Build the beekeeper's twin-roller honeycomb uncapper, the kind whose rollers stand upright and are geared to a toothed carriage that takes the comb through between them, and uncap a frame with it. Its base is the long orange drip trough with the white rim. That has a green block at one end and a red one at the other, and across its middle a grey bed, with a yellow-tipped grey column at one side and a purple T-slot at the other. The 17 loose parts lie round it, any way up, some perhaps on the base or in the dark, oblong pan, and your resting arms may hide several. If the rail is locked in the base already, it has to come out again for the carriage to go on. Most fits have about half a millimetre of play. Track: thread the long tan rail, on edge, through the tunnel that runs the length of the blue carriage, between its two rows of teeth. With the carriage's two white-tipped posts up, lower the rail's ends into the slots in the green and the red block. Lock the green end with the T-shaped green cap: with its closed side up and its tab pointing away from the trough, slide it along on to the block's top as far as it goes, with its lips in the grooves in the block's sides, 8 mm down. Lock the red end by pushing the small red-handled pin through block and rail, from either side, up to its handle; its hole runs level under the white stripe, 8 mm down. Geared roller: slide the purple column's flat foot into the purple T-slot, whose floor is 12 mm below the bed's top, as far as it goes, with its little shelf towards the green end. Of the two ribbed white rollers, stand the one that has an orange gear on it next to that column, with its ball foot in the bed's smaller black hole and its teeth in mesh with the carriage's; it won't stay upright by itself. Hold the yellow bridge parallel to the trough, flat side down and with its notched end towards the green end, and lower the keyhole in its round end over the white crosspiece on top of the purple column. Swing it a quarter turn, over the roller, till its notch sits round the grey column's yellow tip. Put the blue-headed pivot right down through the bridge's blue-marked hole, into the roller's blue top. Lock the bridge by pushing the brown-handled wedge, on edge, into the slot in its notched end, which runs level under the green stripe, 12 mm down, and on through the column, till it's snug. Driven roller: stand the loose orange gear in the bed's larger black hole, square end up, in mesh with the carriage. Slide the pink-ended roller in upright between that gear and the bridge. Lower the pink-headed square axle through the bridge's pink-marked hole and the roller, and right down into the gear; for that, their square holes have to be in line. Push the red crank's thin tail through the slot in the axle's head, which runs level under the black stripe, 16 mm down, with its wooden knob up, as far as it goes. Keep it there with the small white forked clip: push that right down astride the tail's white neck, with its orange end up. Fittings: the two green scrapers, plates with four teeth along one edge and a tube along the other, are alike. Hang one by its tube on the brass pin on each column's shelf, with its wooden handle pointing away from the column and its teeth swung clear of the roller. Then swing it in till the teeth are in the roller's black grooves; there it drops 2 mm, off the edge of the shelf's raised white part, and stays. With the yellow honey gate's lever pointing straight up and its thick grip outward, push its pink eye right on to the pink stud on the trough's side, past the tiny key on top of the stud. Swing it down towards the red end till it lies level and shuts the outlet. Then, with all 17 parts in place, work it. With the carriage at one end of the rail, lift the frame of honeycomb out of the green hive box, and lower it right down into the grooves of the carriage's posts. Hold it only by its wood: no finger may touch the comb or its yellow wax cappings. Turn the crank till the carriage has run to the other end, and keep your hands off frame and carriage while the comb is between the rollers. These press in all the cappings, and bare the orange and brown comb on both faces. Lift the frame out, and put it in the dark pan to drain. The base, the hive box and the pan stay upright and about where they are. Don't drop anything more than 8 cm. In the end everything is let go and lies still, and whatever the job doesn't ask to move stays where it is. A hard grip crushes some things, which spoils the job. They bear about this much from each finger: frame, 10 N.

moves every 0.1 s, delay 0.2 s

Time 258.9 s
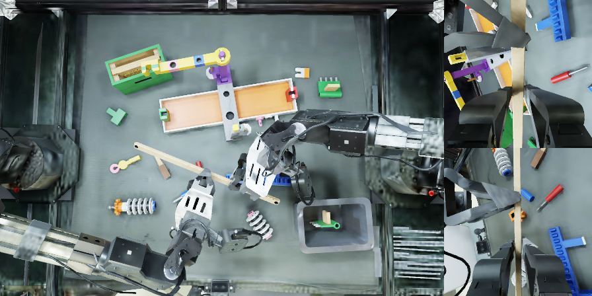C586 R500642240451573452529566570009 L489644246526569567528428563014

R501502501
R501502501
R501502501
R501502501
R501502501
R501502501
R501502502
R501502501 L500500500
R501502502 L501499499500500499514
R501502502 L500500500500500500514
L500500500500500500511
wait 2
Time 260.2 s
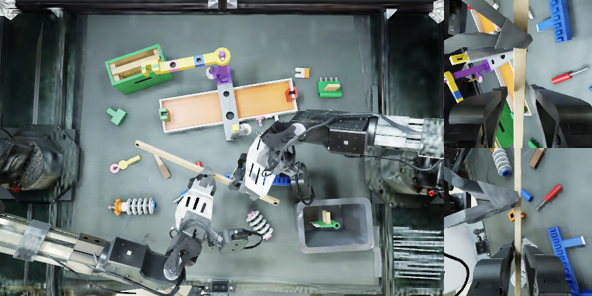C586 R500643240451573452530565570008 L489643246527569568527427563026

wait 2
L495491490
L491481481
L490471475
L490466474
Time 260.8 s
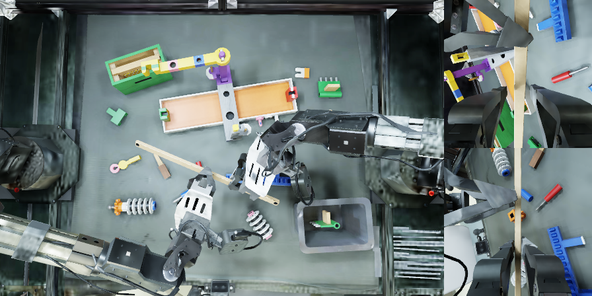C586 R500643240451573452530565570008 L488641244526569568526427563026

L491469479
L493471484
L494472486
L496481490
